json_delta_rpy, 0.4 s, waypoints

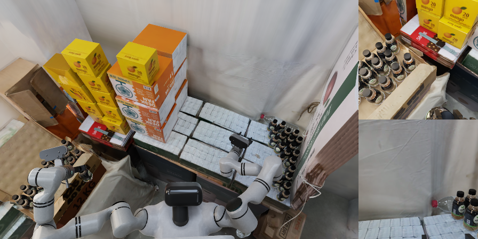R 453 -390 156, 74 -52 -43, -58 -82 1, 63. L 221 465 336, 41 10 -91, 24 -97 0, 24. Camera -141 -12 1303, 54 1 -84, -3 -100 -2

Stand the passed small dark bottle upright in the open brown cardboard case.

{"right": {"position": {"x": -42.4, "y": -77.6, "z": -12.8}, "rotation": {"roll": -0.4, "pitch": -0.5, "yaw": -25.5}}, "left": {"position": {"x": -25.3, "y": 86.9, "z": 0.0}, "rotation": {"roll": -0.4, "pitch": 0.6, "yaw": 21.6}, "grip": 0.01}}
